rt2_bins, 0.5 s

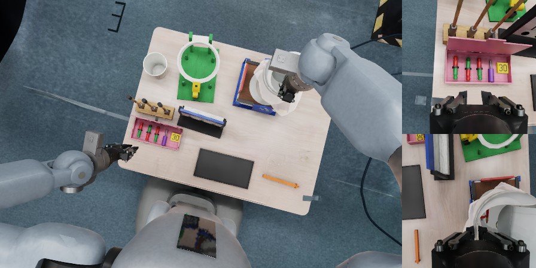R 488 -154 296, -4 0 -100, 100 -7 -4, 8. L 209 271 127, 26 -25 -93, 0 -97 26, 26. Camera 273 36 1138, 4 1 -100, 26 -97 0

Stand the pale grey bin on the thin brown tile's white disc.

0 133 128 117 128 128 128 255 128 128 128 128 128 128 191
